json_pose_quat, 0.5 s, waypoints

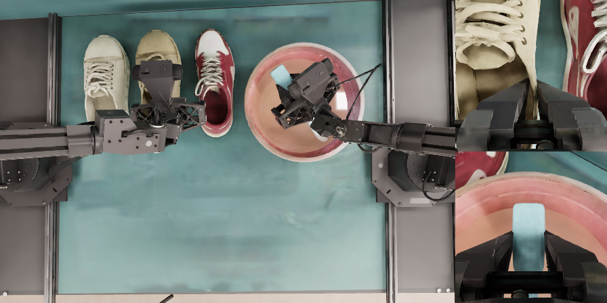R 189 -145 81, 61 46 -64, 61 -79 2, 31. L 137 110 83, 43 -2 -90, 4 -100 4, 4. Camera 4 -9 854, 3 0 -100, 0 -100 0
{"right": {"position": [0.189, -0.145, 0.081], "rotation": [0.127, -0.857, -0.296, -0.402], "gripper": 0.031}, "left": {"position": [0.137, 0.110, 0.083], "rotation": [0.016, 0.975, 0.024, 0.222], "gripper": 0.004}}

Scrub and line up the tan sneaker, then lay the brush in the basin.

{"right": {"position": [0.190, -0.146, 0.061], "rotation": [0.125, -0.858, -0.296, -0.401], "gripper": 0.000}, "left": {"position": [0.136, 0.111, 0.066], "rotation": [0.010, 0.976, 0.009, 0.219], "gripper": 0.000}}
